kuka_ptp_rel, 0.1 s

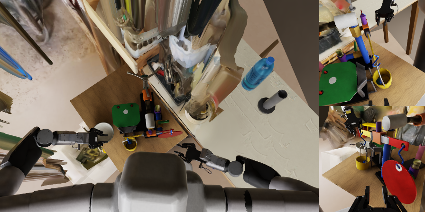R joints -8 82 -59 -119 31 -33 8, 203 -88 70, 33 91 -26, 94 -34 0, 24. L joints -73 100 113 -110 -33 -27 -47, 240 246 81, 12 -78 -61, -99 -2 -17, 22. Camera 46 10 1223, 30 -1 -95, 3 -100 1

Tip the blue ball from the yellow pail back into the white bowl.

R: GRIP(24.4)
L: PTP_REL {A1 1.02, A2 -2.48, A3 1.71, A4 0.98, A5 -3.84, A6 0.02, A7 0.61}
L: GRIP(22.5)
